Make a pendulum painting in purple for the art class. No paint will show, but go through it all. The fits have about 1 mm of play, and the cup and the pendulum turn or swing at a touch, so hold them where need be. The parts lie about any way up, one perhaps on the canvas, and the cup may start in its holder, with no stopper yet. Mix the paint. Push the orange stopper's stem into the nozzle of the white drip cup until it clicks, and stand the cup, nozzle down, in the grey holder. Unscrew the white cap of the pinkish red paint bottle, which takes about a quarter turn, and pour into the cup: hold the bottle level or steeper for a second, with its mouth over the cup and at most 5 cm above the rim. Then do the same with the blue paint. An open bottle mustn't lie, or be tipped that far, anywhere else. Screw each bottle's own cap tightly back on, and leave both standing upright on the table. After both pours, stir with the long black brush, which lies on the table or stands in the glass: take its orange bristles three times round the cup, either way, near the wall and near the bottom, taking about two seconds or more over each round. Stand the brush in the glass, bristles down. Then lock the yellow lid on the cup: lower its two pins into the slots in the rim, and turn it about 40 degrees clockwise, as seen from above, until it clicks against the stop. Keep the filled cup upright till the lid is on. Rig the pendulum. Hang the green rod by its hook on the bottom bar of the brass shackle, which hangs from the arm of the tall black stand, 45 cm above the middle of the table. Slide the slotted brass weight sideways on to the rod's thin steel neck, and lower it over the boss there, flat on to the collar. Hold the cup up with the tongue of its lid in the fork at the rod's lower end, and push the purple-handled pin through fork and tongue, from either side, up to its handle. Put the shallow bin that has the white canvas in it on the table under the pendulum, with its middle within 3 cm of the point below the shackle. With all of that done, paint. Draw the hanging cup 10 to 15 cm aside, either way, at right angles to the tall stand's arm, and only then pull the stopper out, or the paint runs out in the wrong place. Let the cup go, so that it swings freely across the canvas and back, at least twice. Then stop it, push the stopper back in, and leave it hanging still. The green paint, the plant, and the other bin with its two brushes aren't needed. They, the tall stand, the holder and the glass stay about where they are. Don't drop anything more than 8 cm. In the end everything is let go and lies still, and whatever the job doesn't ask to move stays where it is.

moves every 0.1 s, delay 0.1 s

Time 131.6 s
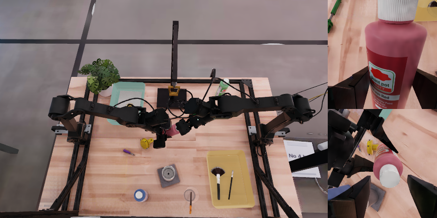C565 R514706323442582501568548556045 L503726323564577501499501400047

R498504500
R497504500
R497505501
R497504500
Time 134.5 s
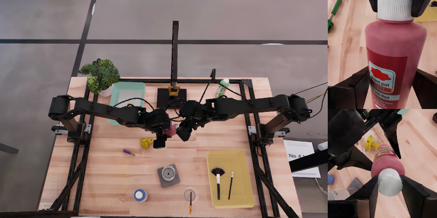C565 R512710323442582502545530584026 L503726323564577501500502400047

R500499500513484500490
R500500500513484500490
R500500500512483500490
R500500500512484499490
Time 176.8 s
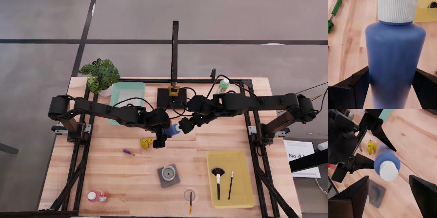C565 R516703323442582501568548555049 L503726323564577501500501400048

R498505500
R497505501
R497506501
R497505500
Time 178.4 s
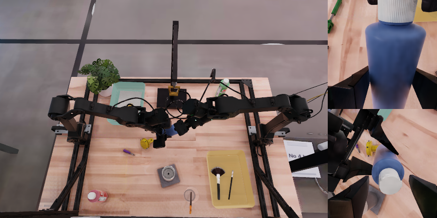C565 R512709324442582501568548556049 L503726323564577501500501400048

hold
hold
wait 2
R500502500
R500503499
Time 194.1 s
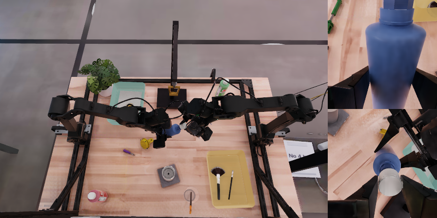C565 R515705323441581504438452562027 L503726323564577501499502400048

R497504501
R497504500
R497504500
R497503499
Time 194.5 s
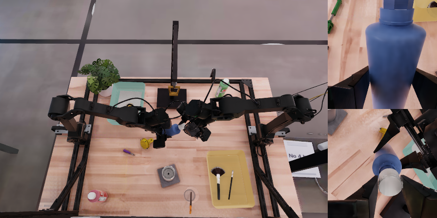C565 R514706323441581505438451562027 L503726323564577501499502400048

R498503500
R498503500
R497503500
R497503500
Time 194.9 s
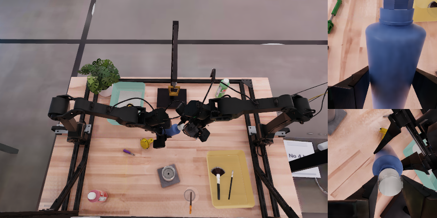C565 R513707323441581505438452562027 L503726323564577501499502400048

R497504500
R498503500
R498502500
R497504500
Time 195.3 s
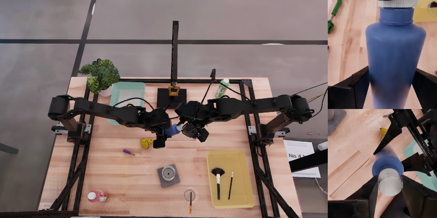C565 R513708323441581505438452562027 L503726323564577501499502400048

R497503500
R499502500495506500490
R499501499490513500490
R499501500487517501490
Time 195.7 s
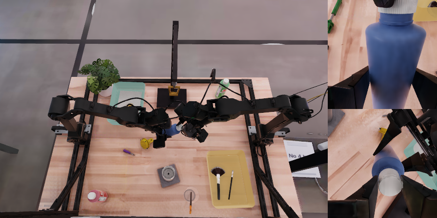C565 R512709323442581505444455570027 L503726323564577501499502400048

R499501500487516501490
R499502500487516500490
R498501500487516500490
R498501500487516501490
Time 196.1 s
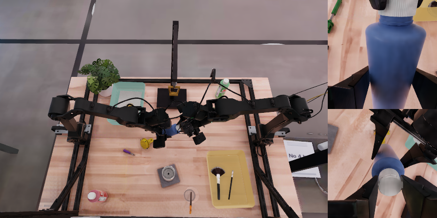C565 R512709323442581505463469587027 L503726323564577501499502400048

R499502500487516501490
R498501500487516501490
R498501500488516500490
R499500500488517500490
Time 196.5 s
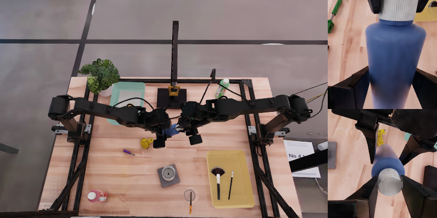C565 R511710323442581504484484597027 L503726323564577501500502400048

R499500500487517501490
R499500500487516501490
R499501500487516501490
R499500501487516501490
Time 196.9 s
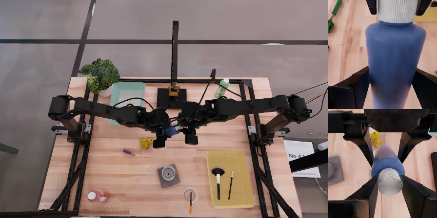C565 R511710323442581504508500600027 L503726323564577501500502400048

R499500501487517501490
R499500500487516501490
R499500500487516500490
R499500500487516500490
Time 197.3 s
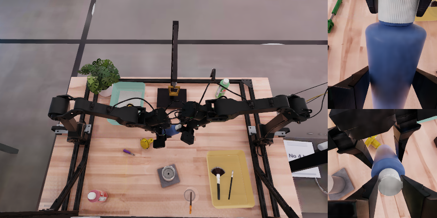C565 R511710323442582504530517594027 L503726323564577501500502400048

R499500500488516501490
R499500501488516501490
R500500500487516500490
R499499500487517501490
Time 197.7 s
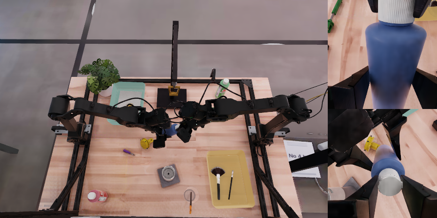C565 R511710323442582504550532580027 L503726323564577501500502400048

R499500500487517501490
R499500501487516501490
R500500501488516501490
R499500501487516500490
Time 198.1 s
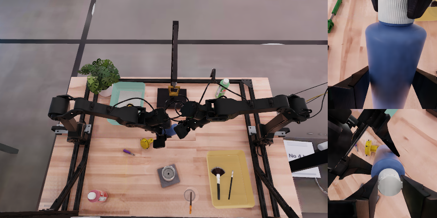C565 R511710323442582503566545560027 L503726323564577501500502400048

R499500500487517500490
R499500501487517501490
R500501502487517501490
R500501501493510500490
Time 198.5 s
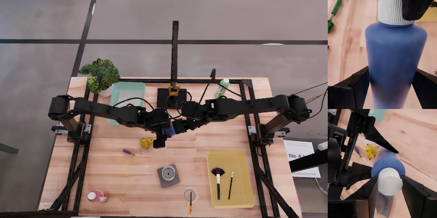C565 R511710323442581502577554535027 L503726324564577501500502400048

R500501501498504500490
hold
R500501502
hold
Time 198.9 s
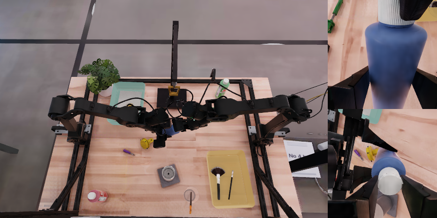C565 R511710323442581503578555531026 L503726324564577502500502400048

hold
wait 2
R500500500500500500524
R500500500500500500524
R500501500500500500518
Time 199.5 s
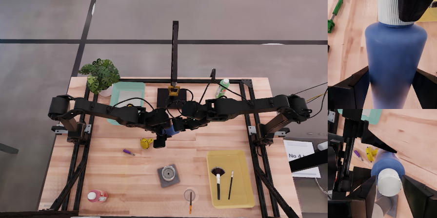C565 R511710324442581504578554530047 L503726323564577501499502400048

hold
hold
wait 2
R504495500
R507490500
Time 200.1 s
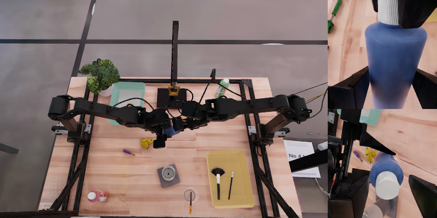C565 R511710324442581504578554530049 L503726323564577501500502400048

R509487499
R509487499
R506492499
R506491500
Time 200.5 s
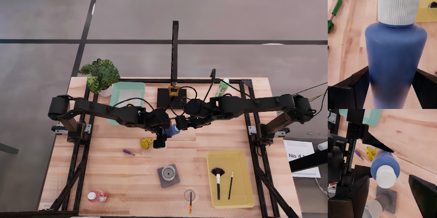C565 R515705324442581504578554530049 L503726323564577501500502400048

R508489500
R509487500
R509488499
R506492499
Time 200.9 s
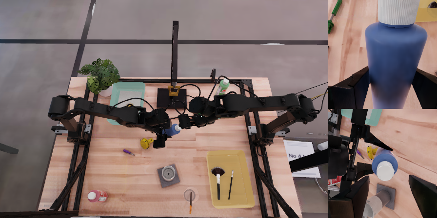C565 R518701324442581504578554530049 L503726323564577501500502400048

R502496499
hold
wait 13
L498499488499503499490
L492496461496512494490
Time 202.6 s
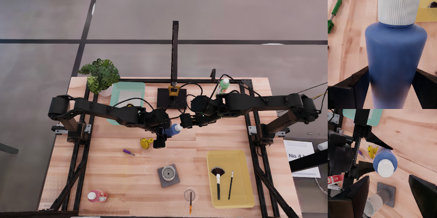C565 R518700324442581504578554531049 L502726322565576501499502400048

L481493428494522489490
L468491408491530485490
L457490408491532485490
L454492425491528488490
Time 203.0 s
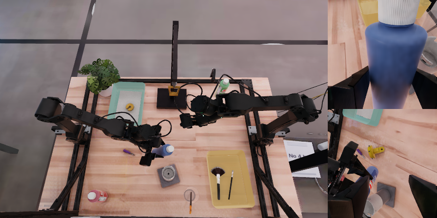C565 R518700324442581504578554531049 L490723290571562466462493408048

L466494452494518492490
L485497481498507496490
L497499497
hold
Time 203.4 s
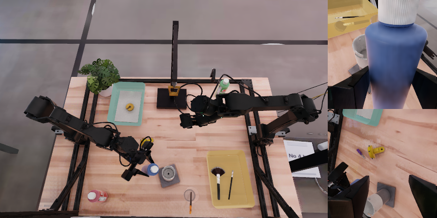C565 R518700324442581504578554531049 L481721279569556453448492415048

hold
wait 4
L500501497499502500490
L500503489498505498490
L498505477497509496490
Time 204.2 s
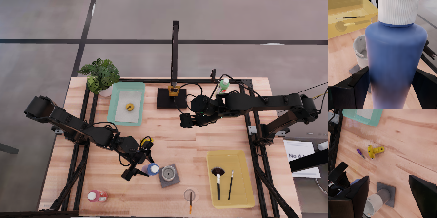C565 R518700324442581504578554531049 L481722276568553449445492417048

L494509466496513495490
L490511460495517493490
L485512457495519492490
L480511456494520491490
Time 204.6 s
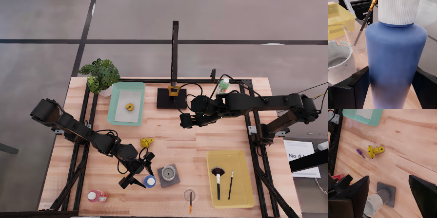C565 R518700324442581504578554531049 L477726262560544433428492431048

L476510459494519491490
L474510464495518492490
L475508472496516494490
L479505480496512495490
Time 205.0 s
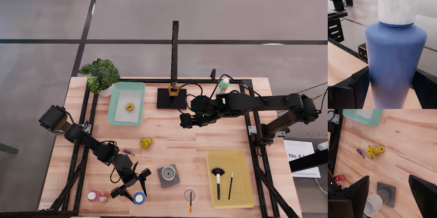C565 R518700324442581504578554531049 L467729248545533417413496451048

L487504488498507497490
L495502495499503499490
hold
hold
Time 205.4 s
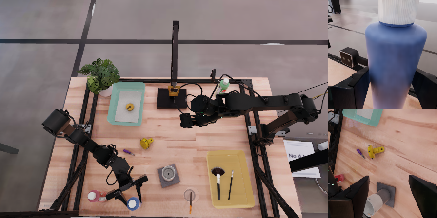C565 R518700324442581504578554531049 L464730245540530413410497457048

hold
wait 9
L499506500
L500512500
L500515500
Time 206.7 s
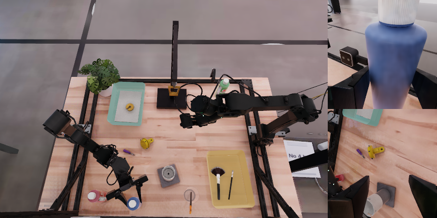C565 R518700324442581504578554531049 L464732245540530413410497457048

L500515500
L500515500
L500514500
L500508500500500500529
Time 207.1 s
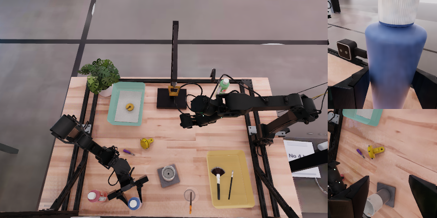C565 R518700324442581504578554531049 L464737245540528413409498458048

L500504500500500500529
L499504501501500501522
L500502501
hold
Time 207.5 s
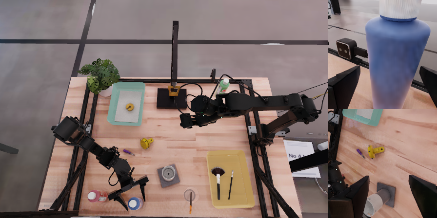C565 R518700324442581504578554531049 L464738245540529413410497458076

hold
hold
L498499505
L495498510
L494497511
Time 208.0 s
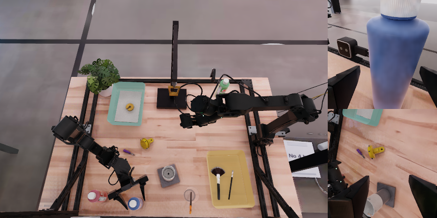C565 R518700324442581504578554531049 L463738247540529413410497457076

L494498510
L495497508
L496498508
L497498506
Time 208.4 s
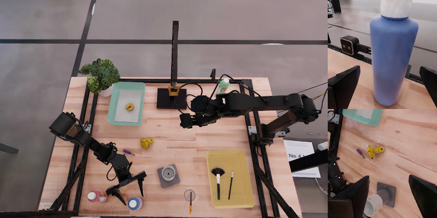C565 R518700324442581504578554531049 L461737251540529413410497457076

L497498506
L497498506
L497499505
L497499505
